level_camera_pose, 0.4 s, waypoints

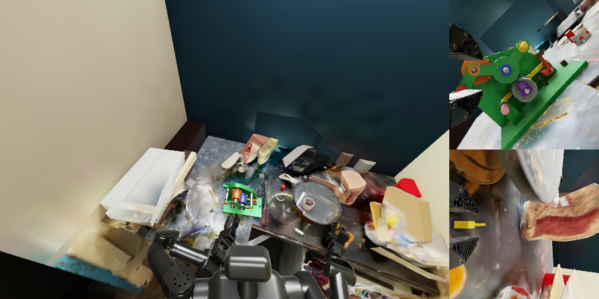R 734 1176 454, 59 30 75, 79 -2 -62, 30. L 52 1040 460, 32 21 92, -71 70 8, 40. Camera 1192, 0 71 70, 100 0 0
R684794364559530575579498438030 L513760365532521592429570508040

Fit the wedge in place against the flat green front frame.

R684794364559530575579498438032 L513760365532521592429570508041
